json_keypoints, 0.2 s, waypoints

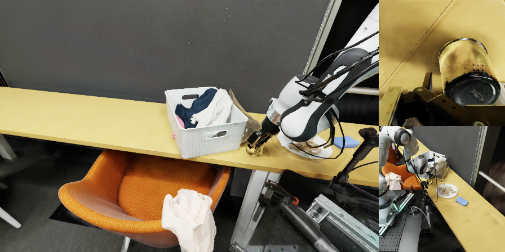R 484 -286 45, 29 -9 -95, 32 95 0, 87. Camera 309 389 548, 53 -64 -55, -76 -65 3
{"arm": {"points": [448.9, -274.4, 159.5, 466.7, -336.6, 45.1, 501.2, -235.0, 45.5]}}

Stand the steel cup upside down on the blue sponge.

{"arm": {"points": [450.2, -275.2, 158.4, 468.6, -338.1, 44.2, 502.6, -235.6, 44.4]}}
